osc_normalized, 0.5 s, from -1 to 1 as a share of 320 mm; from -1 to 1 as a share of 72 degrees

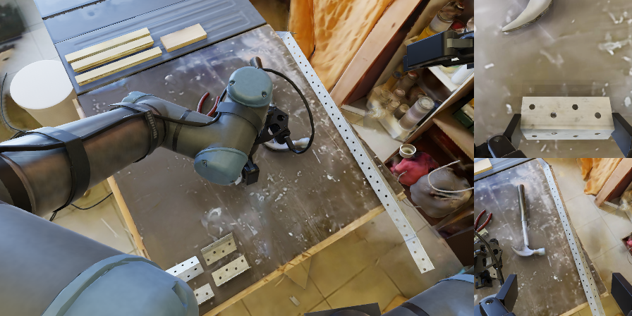R 369 -347 439, 49 -1 -87, -2 -100 -1, 87. L 428 -104 32, 0 0 -100, -97 -26 0, 83. Camera 91 -13 779, 43 -11 -90, -13 -99 6

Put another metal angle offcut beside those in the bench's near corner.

[0.000, 0.000, 0.000, 0.000, 0.000, 0.000, -1.00, 0.000, 0.000, 0.102, 0.000, 0.000, 0.000, 0.03]
